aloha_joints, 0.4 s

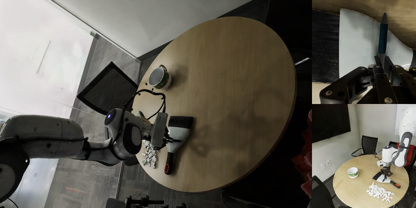R joints -14 43 7 -130 -27 170 -67, 490 -19 51, 0 1 -100, -99 12 0, 10. Camera 282 -629 757, 38 67 -64, 12 -72 -68
[-0.249, 0.743, 0.124, -2.262, -0.468, 2.969, -1.161, 0.12]

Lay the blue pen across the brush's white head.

[-0.240, 0.738, 0.111, -2.277, -0.488, 2.983, -1.179, 0.01]
